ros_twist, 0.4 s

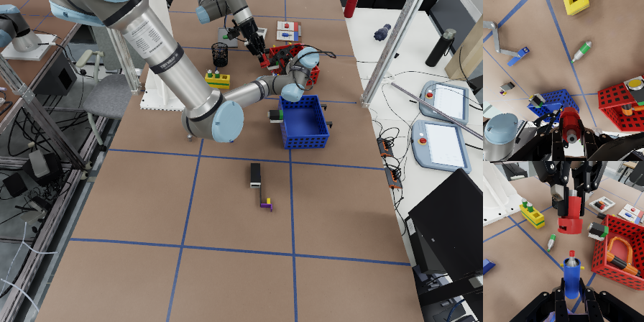R 534 -49 131, -25 50 -83, 74 65 16, 29. L 452 25 212, 50 -43 -75, 40 89 -24, 31. Camera 416 -1124 1014, -3 58 -82, 100 6 1

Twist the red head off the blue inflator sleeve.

right_twist: {linear: {x: 0.000, y: 0.000, z: 0.000}, angular: {x: 0.00, y: 0.00, z: 0.00}}
right_gripper: {position: 0.000}
left_twist: {linear: {x: -0.081, y: 0.179, z: -0.193}, angular: {x: 0.74, y: 0.54, z: -0.55}}
left_gripper: {position: 0.000}
